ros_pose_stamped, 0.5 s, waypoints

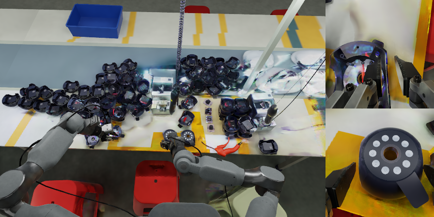R 504 8 24, 62 16 -77, 25 -97 0, 89. L 497 313 38, 12 -48 -87, -97 -25 0, 18. Camera 64 43 1148, 49 1 -87, 3 -100 0
right_pose: {position: {x: 0.5037, y: 0.0084, z: 0.0238}, orientation: {x: -0.932, y: -0.118, z: -0.339, w: 0.043}}
right_gripper: {position: 0.0888}
left_pose: {position: {x: 0.4975, y: 0.3132, z: 0.0380}, orientation: {x: 0.765, y: -0.591, z: 0.203, w: 0.158}}
left_gripper: {position: 0.0177}

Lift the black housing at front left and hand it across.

right_pose: {position: {x: 0.5011, y: 0.0086, z: 0.0300}, orientation: {x: -0.933, y: -0.118, z: -0.338, w: 0.044}}
right_gripper: {position: 0.0893}
left_pose: {position: {x: 0.4998, y: 0.3144, z: 0.0378}, orientation: {x: 0.765, y: -0.591, z: 0.202, w: 0.158}}
left_gripper: {position: 0.0000}
